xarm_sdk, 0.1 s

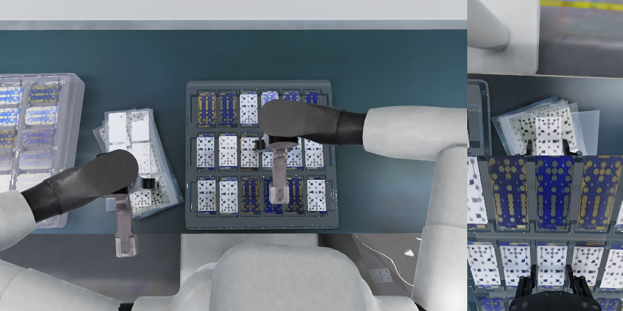R 346 -40 30, 0 0 -100, -2 100 0, 46. L 249 282 44, 0 0 -100, -8 100 0, 49. Camera 131 55 1137, 18 0 -98, 0 -100 0
right.set_servo_cartesian([345.5, -40.4, 29.6, 179.9, -0.2, -178.9])
right.set_gripper_position(558)
left.set_servo_cartesian([248.9, 282.0, 44.4, 179.7, -0.2, -175.7])
left.set_gripper_position(591)

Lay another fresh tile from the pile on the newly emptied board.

right.set_servo_cartesian([346.5, -40.3, 24.7, 179.9, -0.2, -179.0])
right.set_gripper_position(578)
left.set_servo_cartesian([248.7, 282.1, 44.3, 179.8, -0.2, -175.7])
left.set_gripper_position(583)
